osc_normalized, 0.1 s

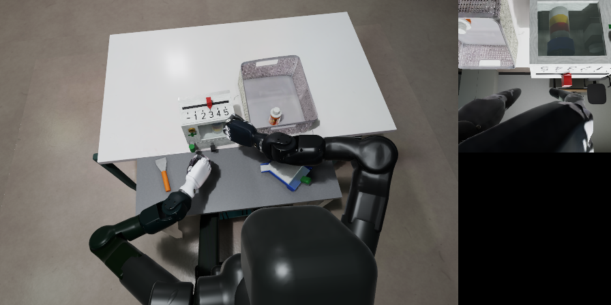R 514 17 275, 81 7 -58, -9 100 0, 36, tips -15 78 174, -17 137 183, -23 96 122, -42 99 120, -60 102 115. L 450 167 135, 85 26 -45, 35 -93 14, 33, tips -4 96 169, -6 147 179, 4 105 117, 24 109 118, 42 111 116. Camera 63 58 1043, 40 -1 -91, -8 -100 -2

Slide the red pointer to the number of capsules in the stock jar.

[0.004, -0.001, -0.002, 0.000, 0.000, 0.000, 0.11, 0.000, 0.000, 0.000, 0.000, 0.000, 0.000, 0.000, 0.000, 0.000, 0.000, 0.000, 0.000, 0.000, 0.000, 0.000, 0.000, 0.000, 0.000, 0.000, 0.000, 0.000, 0.15, 0.000, 0.000, 0.000, 0.000, 0.000, 0.000, 0.000, 0.000, 0.000, 0.000, 0.000, 0.000, 0.000, 0.000, 0.000]
